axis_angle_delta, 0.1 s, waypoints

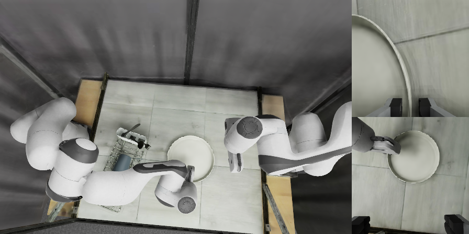R -48 -219 323, 0 -3 -100, 99 13 -1, 78. L -174 -76 31, 37 -5 -93, -92 10 -37, 18. Camera -266 -5 1234, 34 2 -94, 9 -100 2

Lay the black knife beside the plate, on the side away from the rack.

left position: -2.3 2.8 7.0; rotation: 0.10 0.53 0.84 11.2
